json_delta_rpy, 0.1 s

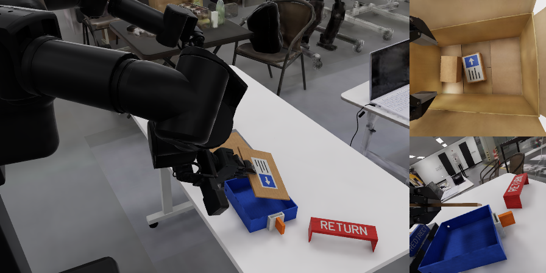R 456 -224 142, 88 4 -47, -45 39 -80, 5. L 525 327 117, 0 17 -99, -100 -2 0, 74. Camera 39 -869 761, 34 75 -56, 91 -42 0

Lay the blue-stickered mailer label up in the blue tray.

{"right": {"position": {"x": -2.8, "y": 1.2, "z": -2.3}, "rotation": {"roll": -3.6, "pitch": -0.1, "yaw": 0.9}, "grip": 0.00}}
